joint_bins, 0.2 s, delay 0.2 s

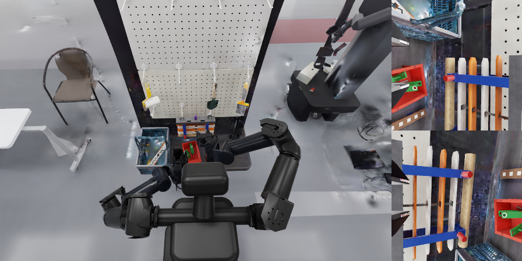R joints -106 -28 130 -119 62 23 59, 516 -13 348, 83 19 -52, -22 98 1, 35. L joints -13 42 -50 -127 63 21 69, 435 123 235, 87 4 -50, 4 -100 0, 47. Camera -156 18 1342, 57 1 -82, 0 -100 -1

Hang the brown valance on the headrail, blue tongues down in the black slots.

134 128 130 131 118 124 123 98 128 128 128 128 128 128 128 115
